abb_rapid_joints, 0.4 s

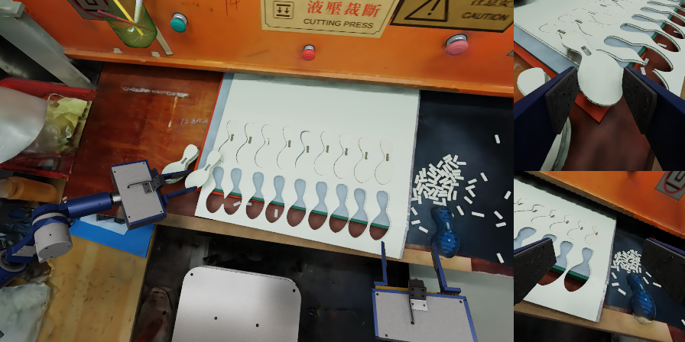R joints -138 68 121 -146 32 33 -15, 393 -403 174, 94 -1 -34, 10 -94 33, 86. L joints -99 -68 132 -107 -36 44 16, 496 130 93, 44 -69 -57, -84 -54 1, 42. Camera 372 -119 776, 25 10 -96, 14 -99 -6
T_ROB_R: MoveAbsJ [-137.9,68.1,120.7,-145.6,32.2,33.1,-14.6], vmax, fine, tool0;
T_ROB_R: g_MoveTo 86.0;
T_ROB_L: MoveAbsJ [-99.0,-68.1,132.3,-107.4,-36.3,44.4,16.3], vmax, fine, tool0;
T_ROB_L: g_MoveTo 41.8;

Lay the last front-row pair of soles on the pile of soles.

T_ROB_L: MoveAbsJ [-105.2,-56.7,128.3,-96.3,-71.2,41.5,44.0], vmax, fine, tool0;
T_ROB_L: g_MoveTo 36.1;
